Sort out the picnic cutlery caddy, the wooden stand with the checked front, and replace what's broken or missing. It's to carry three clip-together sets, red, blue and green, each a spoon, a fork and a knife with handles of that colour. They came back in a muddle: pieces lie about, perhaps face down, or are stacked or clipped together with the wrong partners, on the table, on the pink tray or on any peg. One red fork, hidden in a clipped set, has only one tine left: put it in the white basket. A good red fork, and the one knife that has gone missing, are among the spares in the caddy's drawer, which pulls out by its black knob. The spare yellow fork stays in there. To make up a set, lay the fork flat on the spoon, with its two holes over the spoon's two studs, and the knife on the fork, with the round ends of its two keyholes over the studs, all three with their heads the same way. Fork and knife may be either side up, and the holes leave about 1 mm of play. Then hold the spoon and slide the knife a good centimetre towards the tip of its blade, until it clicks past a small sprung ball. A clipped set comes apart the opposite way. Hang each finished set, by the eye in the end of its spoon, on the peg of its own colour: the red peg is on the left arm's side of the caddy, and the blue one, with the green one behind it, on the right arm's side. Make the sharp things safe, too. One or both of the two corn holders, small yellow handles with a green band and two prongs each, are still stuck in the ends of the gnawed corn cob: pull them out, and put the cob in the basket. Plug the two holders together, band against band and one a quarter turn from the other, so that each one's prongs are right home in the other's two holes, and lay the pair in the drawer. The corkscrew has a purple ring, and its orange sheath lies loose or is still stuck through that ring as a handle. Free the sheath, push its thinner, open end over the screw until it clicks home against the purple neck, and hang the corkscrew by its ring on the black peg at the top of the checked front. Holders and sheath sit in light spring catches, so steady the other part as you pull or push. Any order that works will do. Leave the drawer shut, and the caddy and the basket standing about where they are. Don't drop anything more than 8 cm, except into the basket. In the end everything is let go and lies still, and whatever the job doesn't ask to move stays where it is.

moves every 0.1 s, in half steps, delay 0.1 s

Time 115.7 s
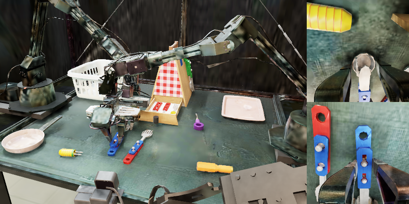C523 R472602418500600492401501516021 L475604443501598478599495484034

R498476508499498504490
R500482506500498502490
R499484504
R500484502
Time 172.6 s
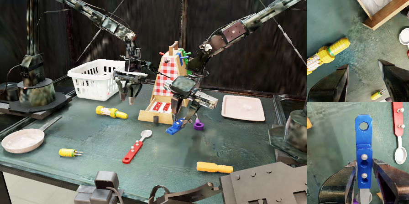C523 R520585415466593484415478549021 L476586457499597476557481420043

R556498522488522515490 L503500495496580483500
R551500534486524515490 L503500495496584483500
R551498544483526518490 L503500495495602478500
R536502538486522513490 L503502495496576483500
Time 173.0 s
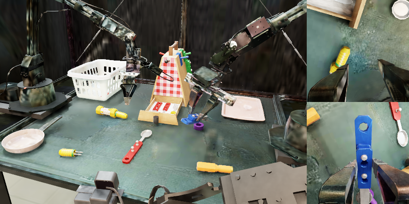C523 R532582420451585482427471562021 L476585457496597476491476403043

R529502547484524513490 L503502495496576483500
R530502553482524516490 L503502497495596480500
R523502549483522512490 L501502496496576484500
R517502556483524512490 L501502494496574484500
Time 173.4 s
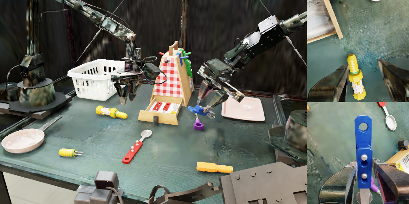C523 R537580429440579484438467571021 L476586457495597477447478418043

R514502557480522515490 L501502496495588480500
R515506555482522514490 L500500494496576484500
R513506563480524514490 L498502493496576484500
R509504564478522515490 L497502495496588483500
